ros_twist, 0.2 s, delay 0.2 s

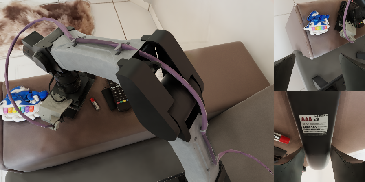R 368 12 13, 1 -2 -100, 59 81 -1, 45. L 283 324 245, 59 -53 -61, -30 -84 45, 81. Camera 68 5 578, 39 -26 -88, -30 -94 15

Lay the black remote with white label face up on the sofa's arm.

right_twist: {linear: {x: -0.005, y: 0.001, z: 0.046}, angular: {x: 0.06, y: -0.07, z: 0.00}}
right_gripper: {position: 0.030}
left_twist: {linear: {x: 0.017, y: -0.100, z: -0.015}, angular: {x: -0.33, y: 0.34, z: -0.02}}
left_gripper: {position: 0.082}
